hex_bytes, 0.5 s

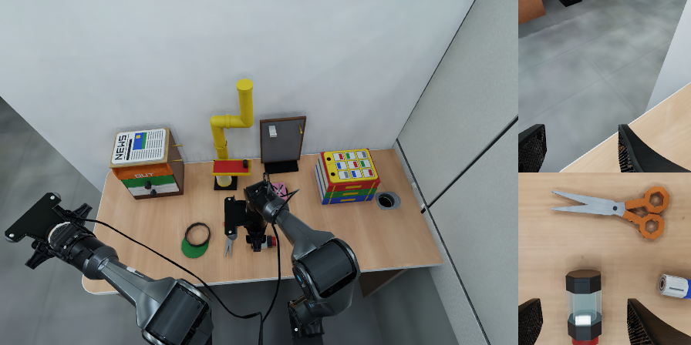R -34 828 337, -10 99 -1, -5 1 100, 62. L -508 667 280, -67 64 38, 49 -1 87, 53. Camera 916, -2 83 55, 100 2 0

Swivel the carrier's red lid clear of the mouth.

7FA8007F78008008005F0800800800800800800775
